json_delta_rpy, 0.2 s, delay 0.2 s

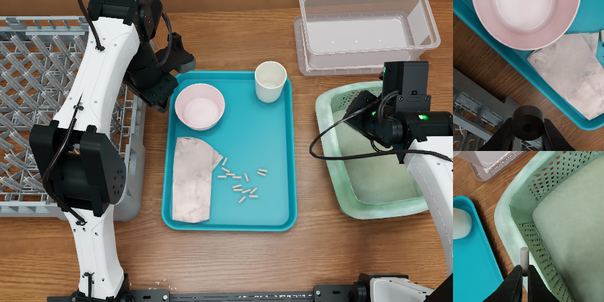R 352 -244 162, 53 5 -85, -45 -83 -33, 4. L 393 157 158, -12 -10 -99, -70 -70 16, 21. Camera 9 19 868, 36 1 -93, -2 -100 -1

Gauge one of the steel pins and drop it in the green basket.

{"right": {"position": {"x": -3.2, "y": 17.5, "z": -13.0}, "rotation": {"roll": 0.4, "pitch": 2.0, "yaw": 3.1}, "grip": 0.23}, "left": {"grip": 0.00}}
